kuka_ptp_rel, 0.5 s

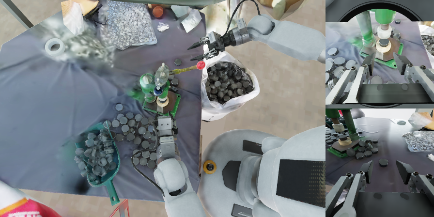R joints -93 55 57 81 27 10 -52, 380 -447 65, 82 43 -38, 46 -89 0, 53. L joints 36 -65 28 -97 -22 31 19, 427 -145 81, 28 -77 -57, -94 -35 0, 46. Camera 374 58 934, 7 -25 -97, -96 -27 0

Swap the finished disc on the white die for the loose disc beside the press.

R: GRIP(54.4)
L: PTP_REL {A1 -0.30, A2 -0.12, A3 0.61, A4 0.42, A5 -0.38, A6 -0.24, A7 -0.37}
